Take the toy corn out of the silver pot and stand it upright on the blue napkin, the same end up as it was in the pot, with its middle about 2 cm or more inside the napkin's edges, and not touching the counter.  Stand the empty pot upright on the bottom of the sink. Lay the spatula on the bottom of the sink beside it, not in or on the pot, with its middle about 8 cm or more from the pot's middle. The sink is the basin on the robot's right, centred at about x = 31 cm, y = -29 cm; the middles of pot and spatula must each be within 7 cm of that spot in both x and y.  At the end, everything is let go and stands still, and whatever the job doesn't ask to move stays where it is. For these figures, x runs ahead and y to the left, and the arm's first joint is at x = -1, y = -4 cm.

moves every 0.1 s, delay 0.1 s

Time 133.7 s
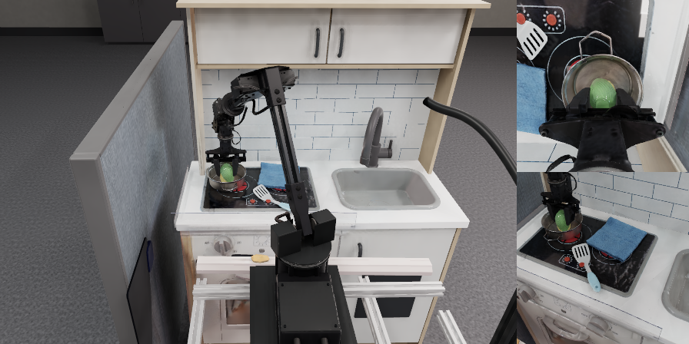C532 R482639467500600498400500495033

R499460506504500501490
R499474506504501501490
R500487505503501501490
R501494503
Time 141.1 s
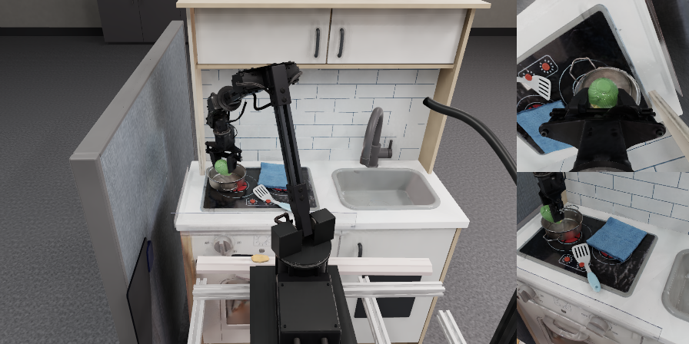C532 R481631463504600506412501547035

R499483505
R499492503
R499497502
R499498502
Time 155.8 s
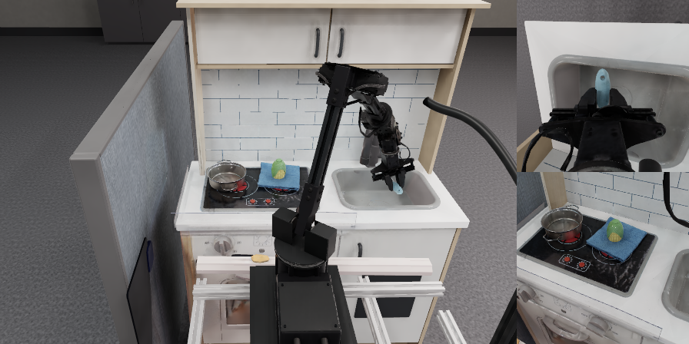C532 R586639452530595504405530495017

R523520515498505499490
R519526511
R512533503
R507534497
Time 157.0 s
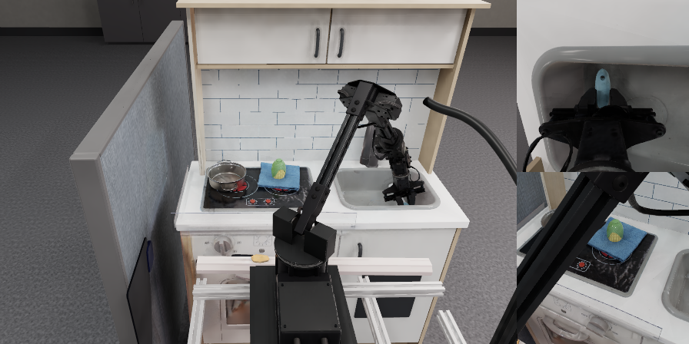C532 R595658455530595500405530498017

R501510499
R501511499
R501510499
R501507500500500500514
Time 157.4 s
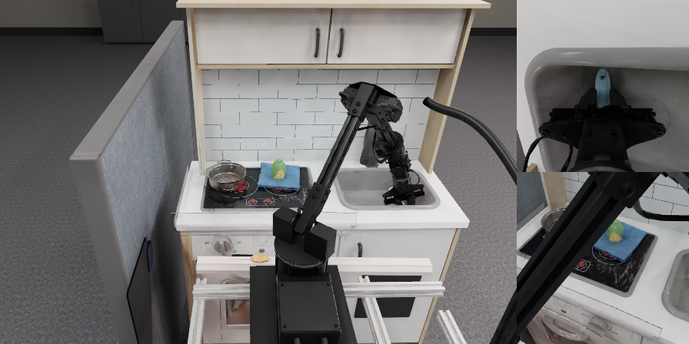C532 R596661455530595500405530498017

R501505500500500500512
R500503500500500500510
R500503499
R500503499
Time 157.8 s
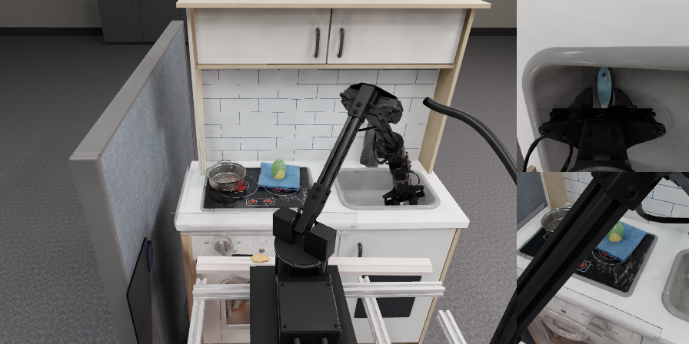C532 R596661456530595500405530498028

R500503499
R500503500
R500502500
hold
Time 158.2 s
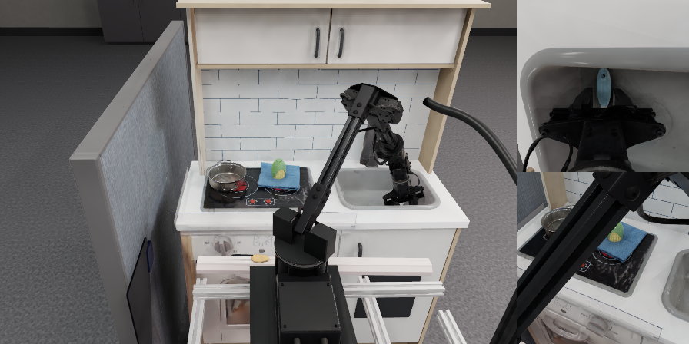C532 R596662455530595500405530498028

hold
hold
R496488500
R491478498
R486469496
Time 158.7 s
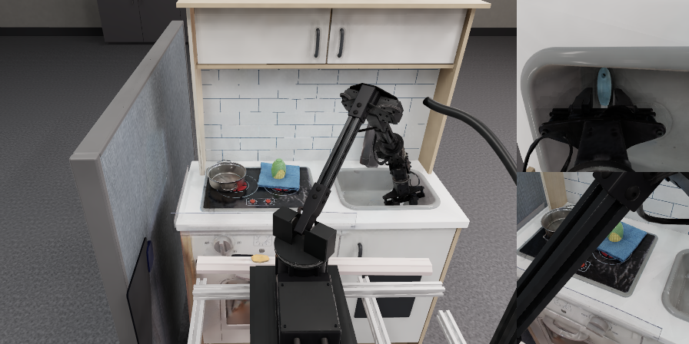C532 R596659456532595502405532499028

R483465496500499501500
R479467492500498503500
R476469490500498504500
R472472488500497504500
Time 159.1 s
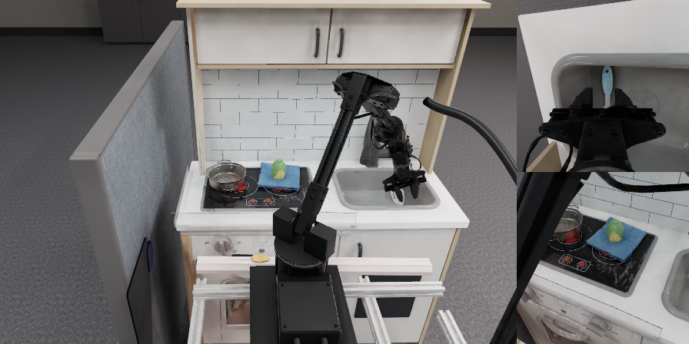C532 R591646452530595502405530500028

R470475486500497505500
R466480486499497506500
R464483486499496505500
R461485490499496506500
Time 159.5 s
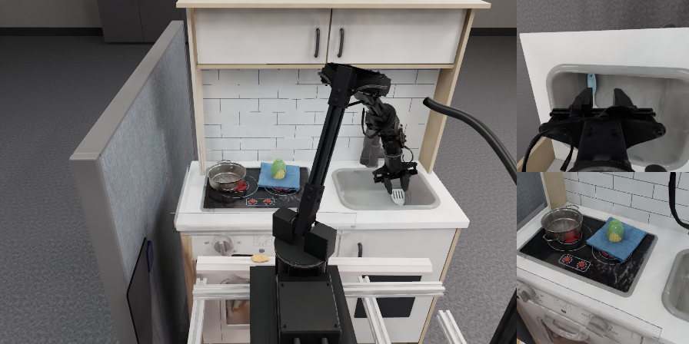C532 R580639447524597503403524498028

R459487494499496506500
R459489499499495506500
R457491501499495507500
R457492503499495507500
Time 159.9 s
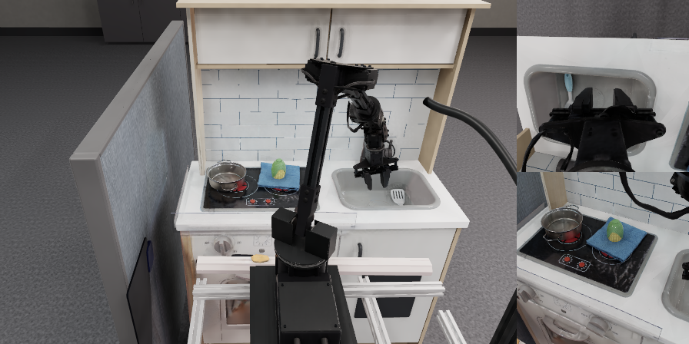C532 R567634446516599503401516494028

R457493505499495507500
R457493506498495508500
R457494506498495508500
R458494508499494507500
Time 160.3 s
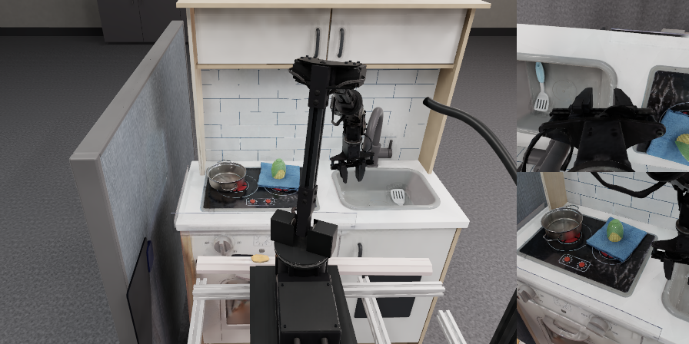C532 R552632449506600503401507489028

R458494508498494507500
R458494509498495508500
R458494510499495508500
R459494511499495507500
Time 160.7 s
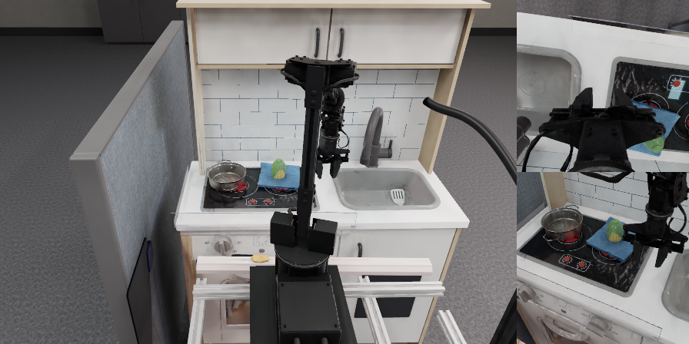C532 R538631451496600500401496484028

R459494512499495506500
R459495513498495507500
R459496512498495507500
R460499512497495506500
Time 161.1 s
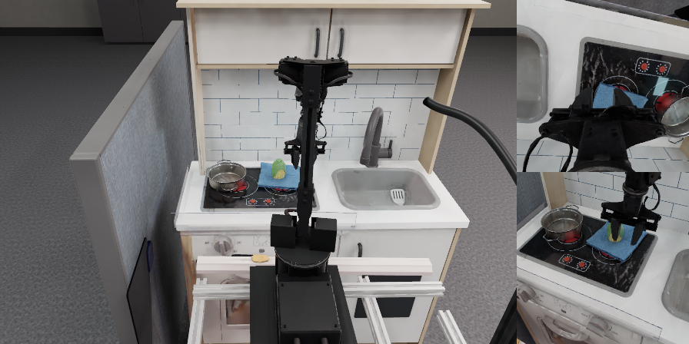C532 R524628457488599500403488481028

R459500512497495506500
R459501512498495506500
R459502512498495506500
R461505512497496505500
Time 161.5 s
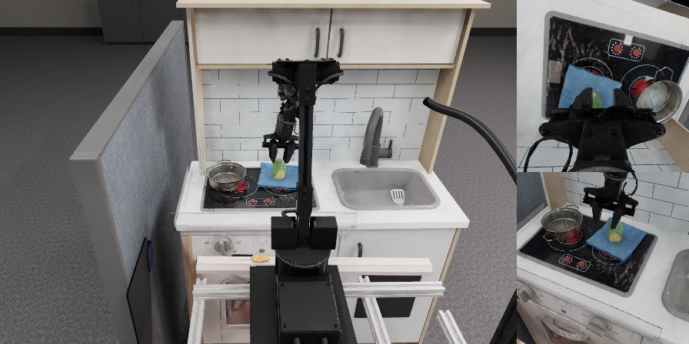C532 R511627463481598498405481477028

R465507510497496504500
R474506506498496503500
R479506504498497503500
R482506504498498503500
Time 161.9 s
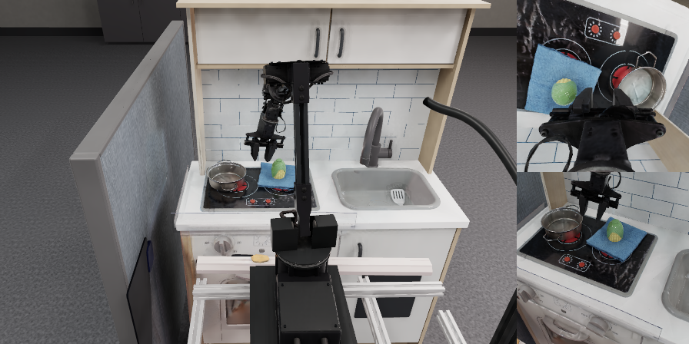C532 R502629467477597496406477474028

R483507504498498502500
R485506503
R487505502
R490503500
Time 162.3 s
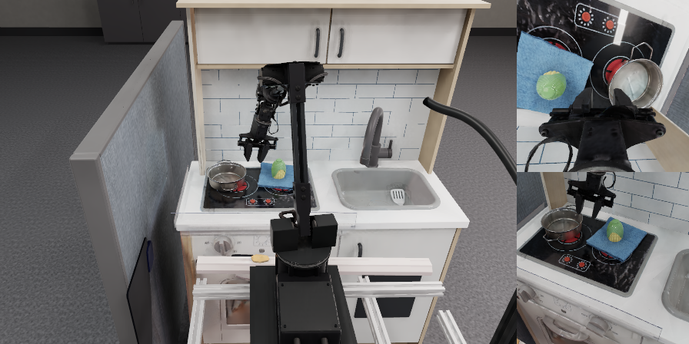C532 R498632470477597495407476474028

R492504499
R491504501
R491505501499499502500
R491505501
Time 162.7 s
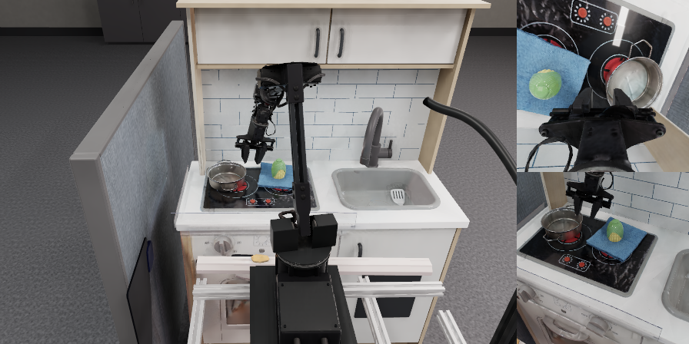C532 R496633470476597494407475474028

R492503500
R494501498
R495500498
R495500498
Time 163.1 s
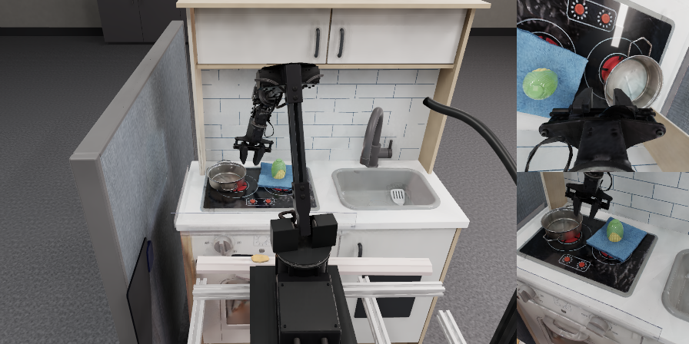C532 R496634470476597493407475474028

R495500498
R495500498
R496500498
R498500499
hold
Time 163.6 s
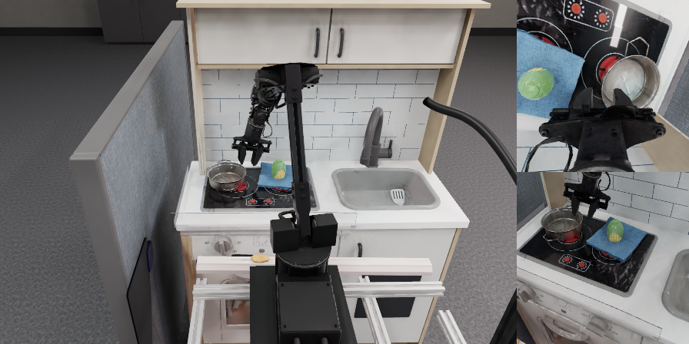C532 R494634470475597493407474474028

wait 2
R498509498
R496518496
R495521495498500500500
R495520493497499500500
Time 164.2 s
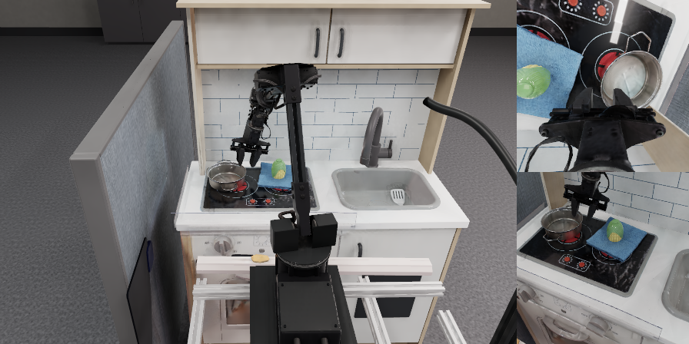C532 R493637471474596494407474474028

R497517494
R498513494
R499507496499500499471
R500504497499500499471
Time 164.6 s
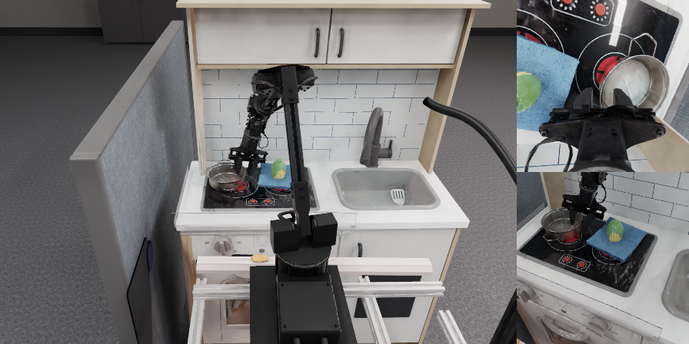C532 R492642470474596493407473474016

R500503497499499500484
R501503497499499500495
R501502497499500499495
R501503497499500499495
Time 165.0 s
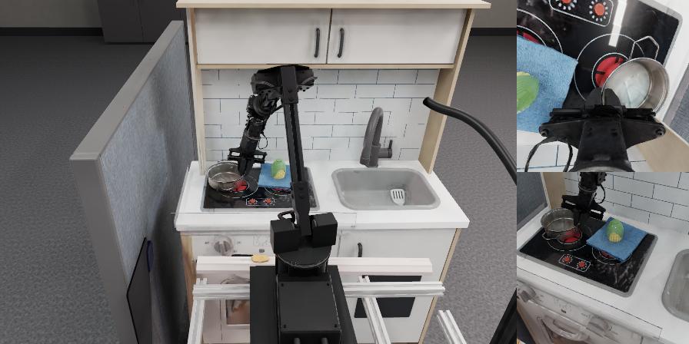C532 R491642470474596493407473473006

R502488500
R502472502501500500495
R502466504
R503464506504502500495
R503475507504501500495
R502486505503500500495
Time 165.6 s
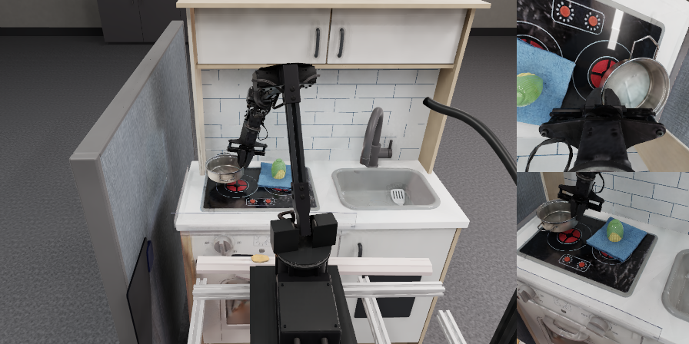C532 R491633469474596492407473474006

R502493503
R502494503
R502494503
R502494503
R501495503
R500497502
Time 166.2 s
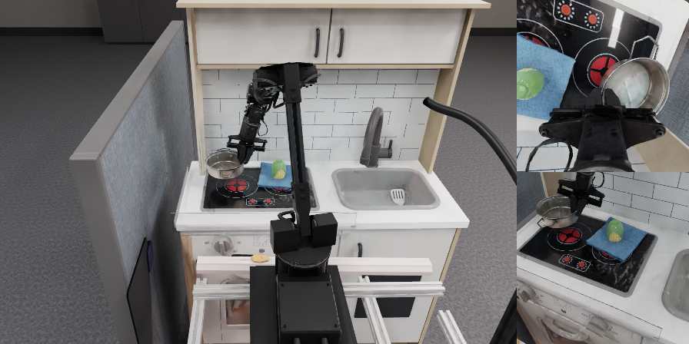C532 R491632469474596493407473473006

hold
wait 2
R509498493500502500495
R517497484
R525496480500504500495
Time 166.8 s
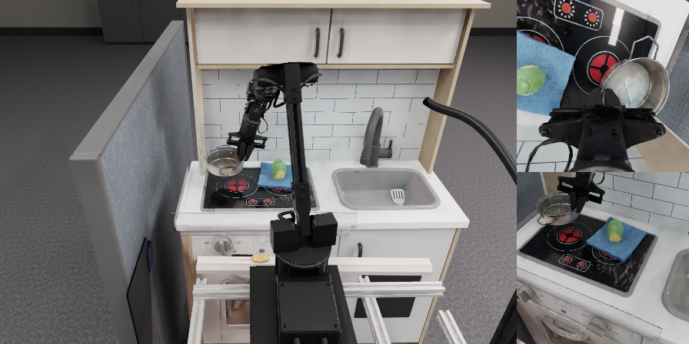C532 R493630468474596494407473474006

R529499477499505500495
R531499479500506501495
R531499479500506500495
R532500480500507500495
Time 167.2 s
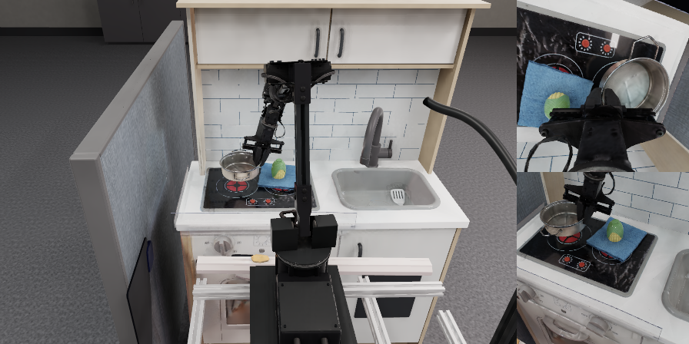C532 R504629459474596494406474480006

R532501480500508500495
R534502481500508500495
R534502482500508501495
R535504484500509501495
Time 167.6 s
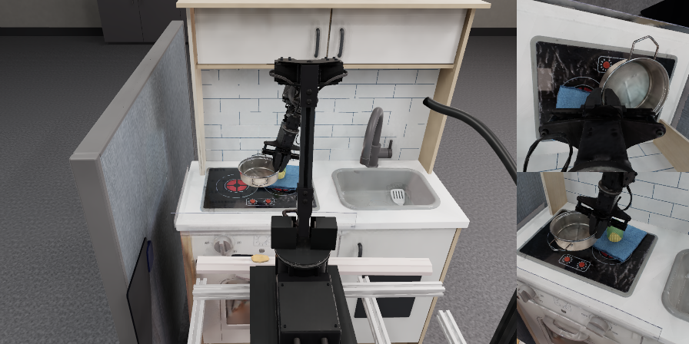C532 R516629452474596496404473487006

R535505484500509500495
R535506485500509500495
R535506486500509500495
R536507487500510501495
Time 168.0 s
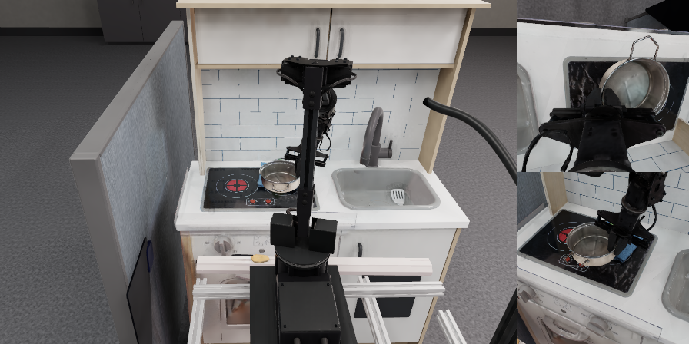C532 R528630448473596500404473497006

R536508488499509501495
R537508490499509500495
R537509491499509500495
R537511492498509501495
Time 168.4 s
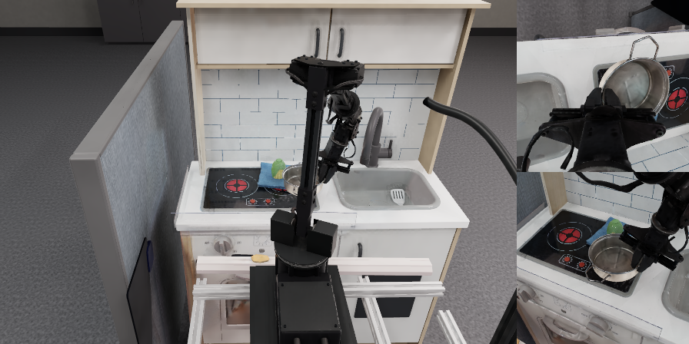C532 R541632444473596502404473507006

R537510494499509501495
R538509497500509500495
R537510498499508500495
R537510501499507501495
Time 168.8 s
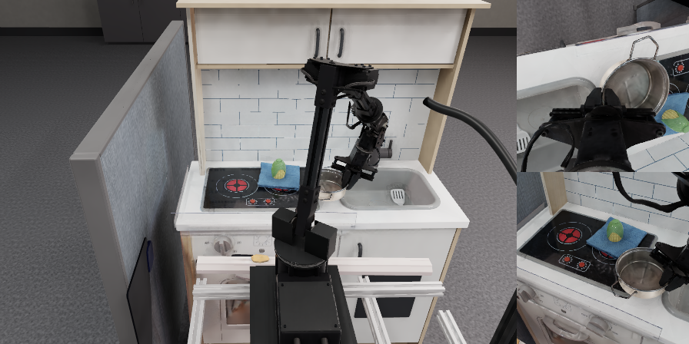C532 R555634444474596506405473517006

R537510503499507501495
R535510505499507501495
R534509507499506501495
R532509511499505501495
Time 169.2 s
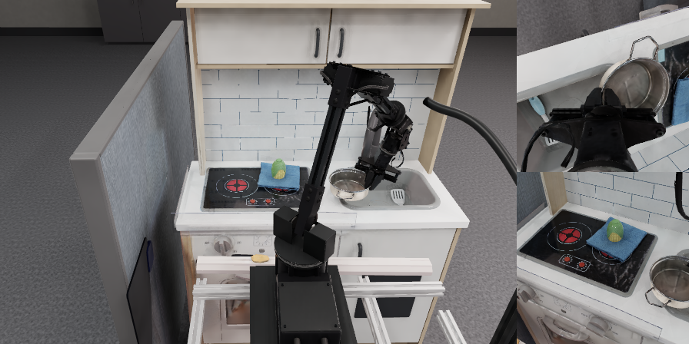C532 R568636447474596508407473524006

R530508514499505501495
R526510518498505501495
R523511522499504501495
R515520519
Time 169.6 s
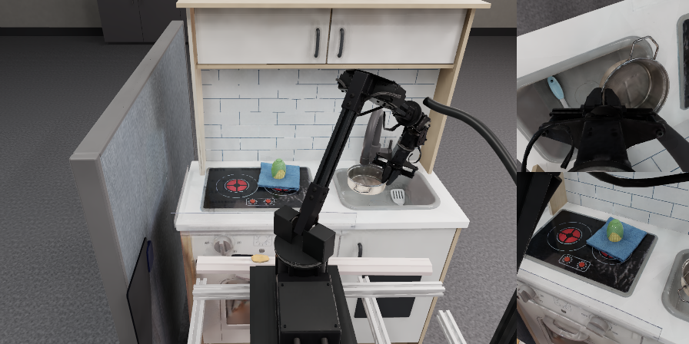C532 R579637455475596510408473529006

R507527516
R498533509
R494534504
R494527501
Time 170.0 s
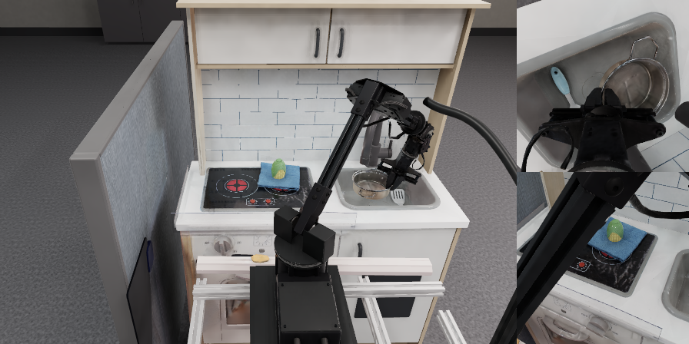C532 R583647458475596509409474531006

R492523500
R493520500
R493520500
R492518499
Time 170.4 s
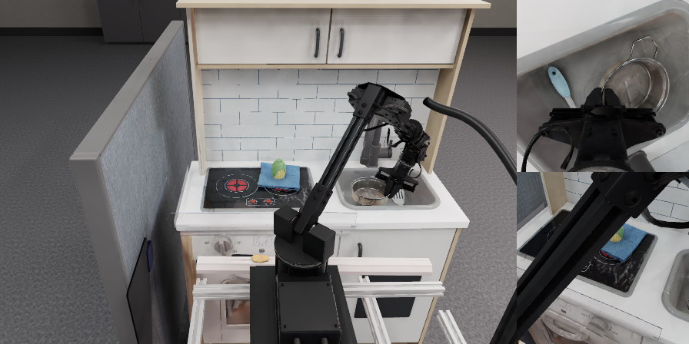C532 R582652459476597510409474532006

R492516499
R493512499
R493511499
R494512500
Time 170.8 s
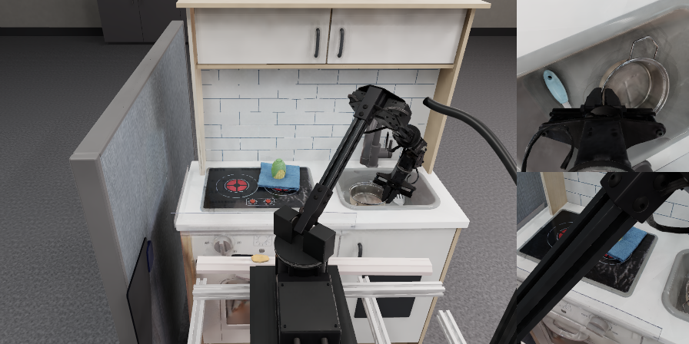C532 R582655459476597510409474532006

R494513500
R494513499
R495510500499499501528
R495506500499499501528
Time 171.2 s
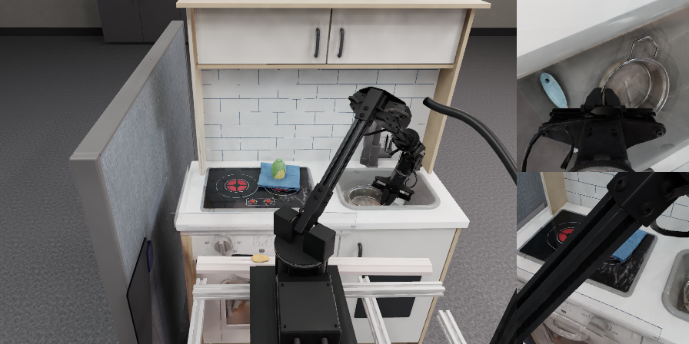C532 R581658459476597509409474532012

R495505500499499501520
R495506499
R495506499
R496506499
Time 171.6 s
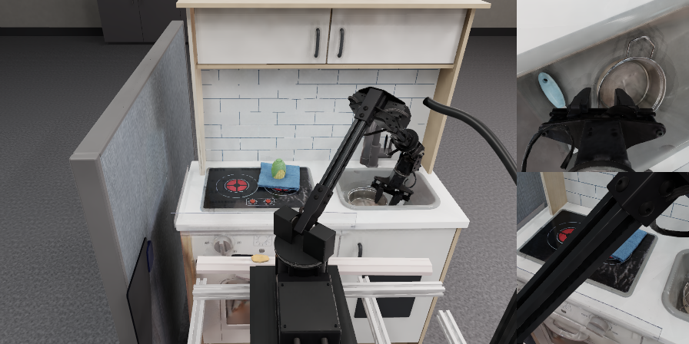C532 R581658460475597509409474532032

R497504499
R498502499
hold
hold
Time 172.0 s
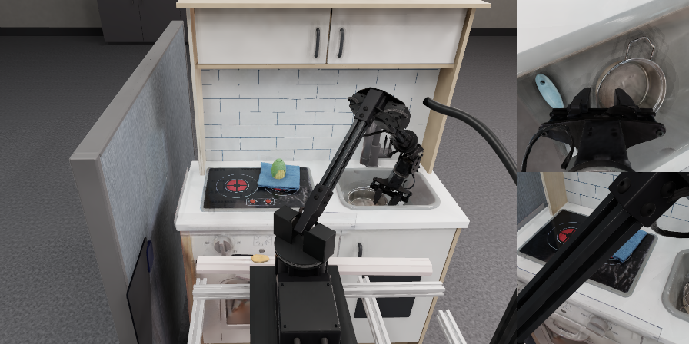C532 R580659460475596508409474532032

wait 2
R503489498
R506477497
R510468494
R513460493501501497500
R513459490500501495516
R513460487500502494516
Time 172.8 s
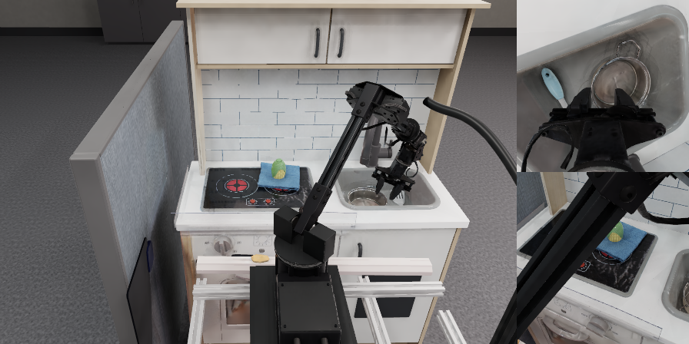C532 R582646459476597508408475529038

R510462483499502494515
R509463480498502494507
R508470482499502495500
R506476485500502496500
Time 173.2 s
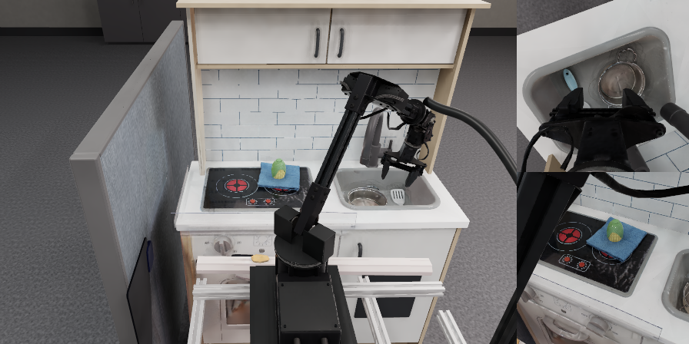C532 R584634453483598507406482531052

R504487489
R503494493
R503497495
R503498495
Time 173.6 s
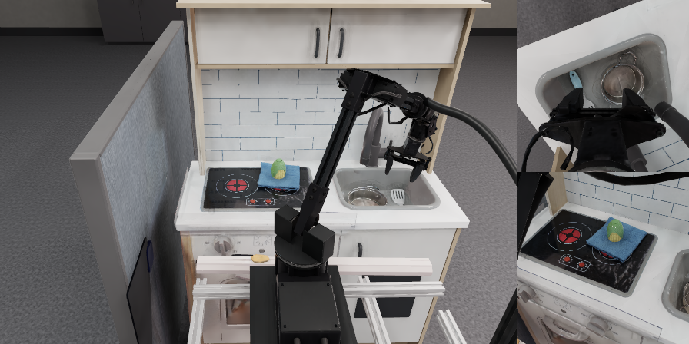C532 R584632451485599507406483531052

R503497496
R503497496
R502498497
R502498498
hold
